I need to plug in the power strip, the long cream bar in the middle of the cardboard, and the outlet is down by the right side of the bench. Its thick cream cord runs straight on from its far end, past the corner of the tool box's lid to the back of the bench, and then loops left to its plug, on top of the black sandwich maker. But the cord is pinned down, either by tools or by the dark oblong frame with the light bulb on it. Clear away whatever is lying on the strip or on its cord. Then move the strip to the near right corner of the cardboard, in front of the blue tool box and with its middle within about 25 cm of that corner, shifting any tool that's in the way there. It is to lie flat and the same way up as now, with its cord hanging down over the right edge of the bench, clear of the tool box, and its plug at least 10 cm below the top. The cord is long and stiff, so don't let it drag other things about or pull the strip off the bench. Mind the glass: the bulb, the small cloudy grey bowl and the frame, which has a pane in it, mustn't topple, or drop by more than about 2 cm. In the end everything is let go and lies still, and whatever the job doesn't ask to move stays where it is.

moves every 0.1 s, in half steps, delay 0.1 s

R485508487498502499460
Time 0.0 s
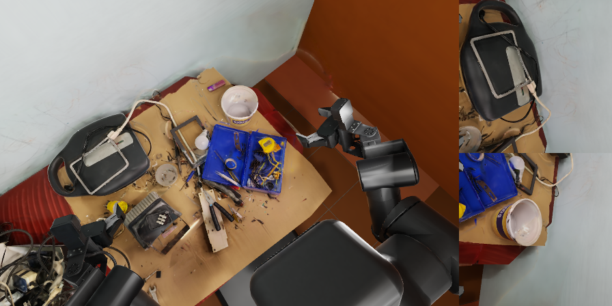C572 R555692340440557555567498574107e609687239 L403691272474556578595502530107e470690182

R471516475495504496460
R439534445490504494466
R416544426487506491486
R398550413484504491500
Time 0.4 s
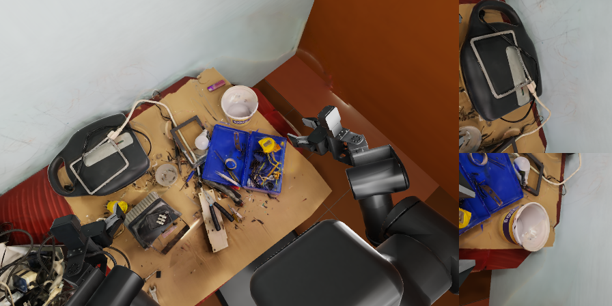C572 R547697334446563556571498571065e606688237 L403691272474556578595502530107e470690182

R393548412485504493500
R392546411485504493500
R393550409484506491500
R392550411488504495500
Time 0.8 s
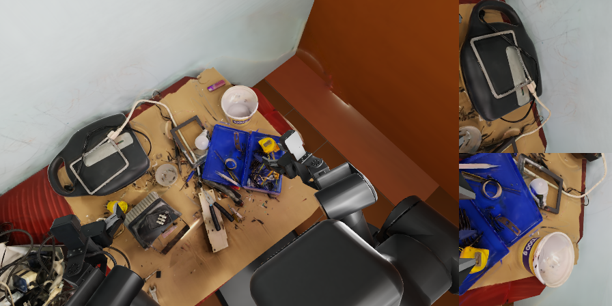C572 R528708317454572552574500567064e596689233 L403691272474556578595502530107e470690182

R440532447488506492500
R434538439486508488500
R417546427483510486500
R395558411482512484500e463512550
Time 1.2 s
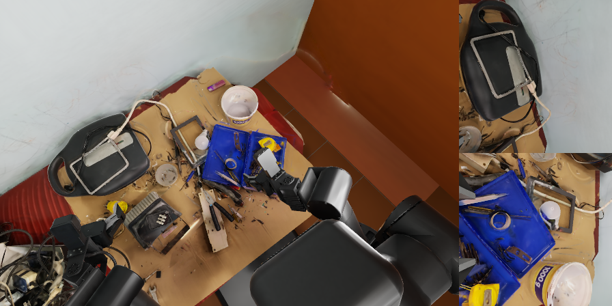C572 R514715305458577549577501564064e592690234 L403691272474556578595502530107e470690182

R383568393477512483500e455510553
R380576382474512481500e446510557
R392570393479508482500e442506556
R411550416488502487500
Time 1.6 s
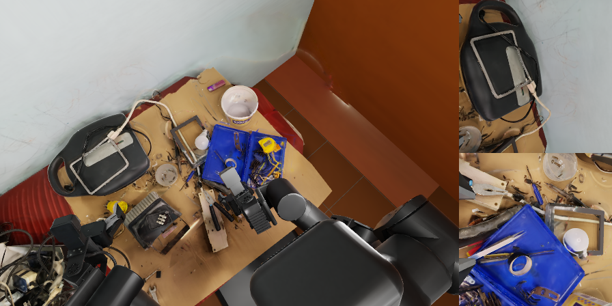C572 R494726287471586541583501556064e585692242 L403691272474556578595502530107e470690182

R441528452494502492500
R461516469495500496500
R482506490
R494500498
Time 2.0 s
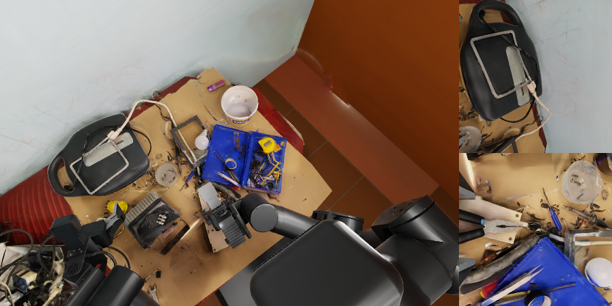C572 R483732278476590537584500555064e577692248 L403691272474556578595502530107e470690182

hold
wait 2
R496522505
R494544508
R497560510
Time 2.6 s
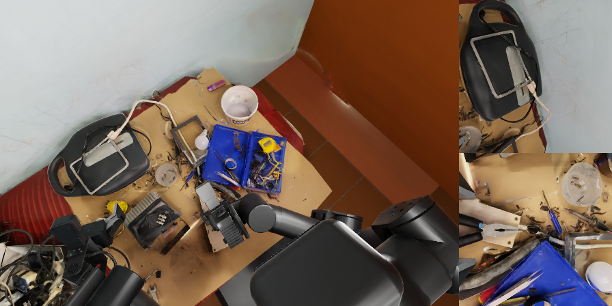C572 R482735278476590537584501555064e577692250 L403691272474556578595502530107e470690182

R494562510e506498536
R495552509e505498541
R498540512
R499520504500498500460
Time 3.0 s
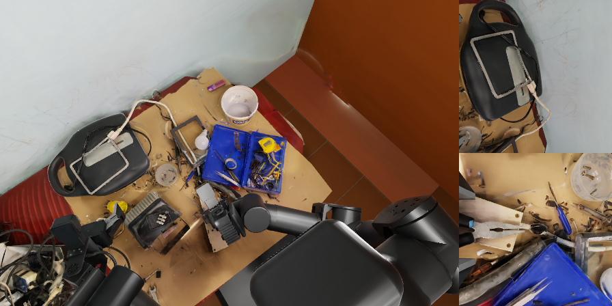C572 R481746280476590537584500554064e577691255 L403691272474556578595502530107e470690182

R502506501500500500460
R500500500502500501460
R500502500500500500460
R501502498500500500460
